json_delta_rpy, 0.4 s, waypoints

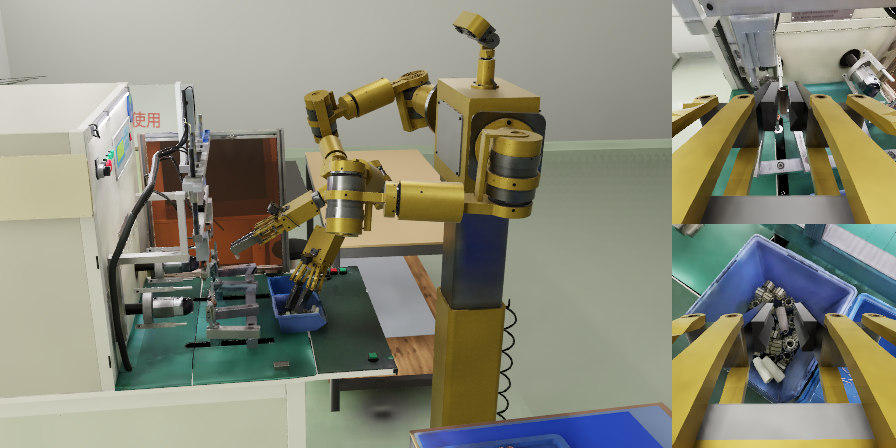R 442 36 48, 46 34 -82, 60 -80 0, 22. L 582 118 258, 86 -4 -51, -6 -100 -2, 10. Camera 513 1776 917, -10 -93 -34, -99 10 0

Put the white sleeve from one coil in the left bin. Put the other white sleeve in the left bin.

{"right": {"position": {"x": 6.1, "y": -9.3, "z": 44.9}, "rotation": {"roll": 1.3, "pitch": -3.1, "yaw": -2.7}}, "left": {"grip": 0.05}}
